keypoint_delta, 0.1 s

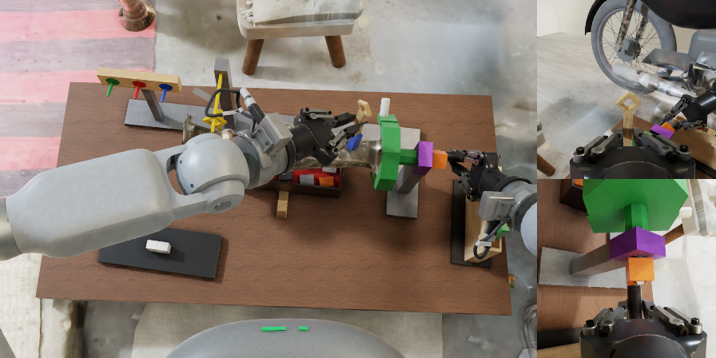R 351 1012 372, -23 73 65, 9 -65 76, 19. L 148 843 371, 75 47 46, 53 0 -85, 12. Camera 1289, 0 95 31, 100 0 0

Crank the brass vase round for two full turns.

R498507489500497503500503496 L500500500494500509507500490
